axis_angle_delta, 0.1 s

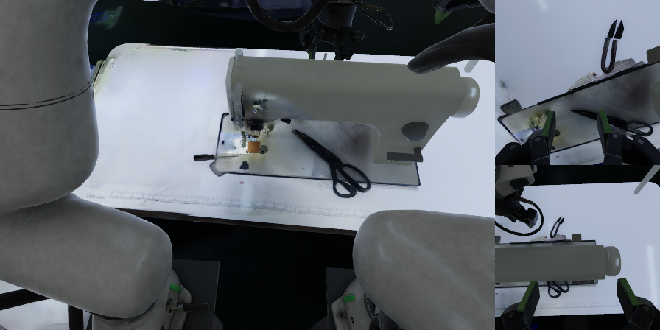R 351 -289 399, 48 -1 -88, -3 -100 0, 91. L 519 -123 154, -8 5 -100, -39 -92 -1, 53. Camera -105 0 723, 51 6 -86, 6 -100 -3

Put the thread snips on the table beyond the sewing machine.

left position: 1.1 -3.2 -2.1; rotation: 0.57 0.67 -0.48 3.4
